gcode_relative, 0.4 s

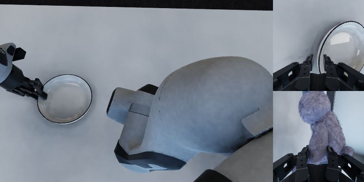R 322 -224 140, -5 -92 -39, 11 -39 91, 37. L 431 358 32, 2 -44 -90, 4 -90 44, 24. Camera 67 -24 880, 45 7 -89, 15 -99 0

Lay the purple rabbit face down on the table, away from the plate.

T1 G91 G1 X-0.4 Y-0.6 Z-0.3 A0.0 B-0.2 C0.0 S0.0
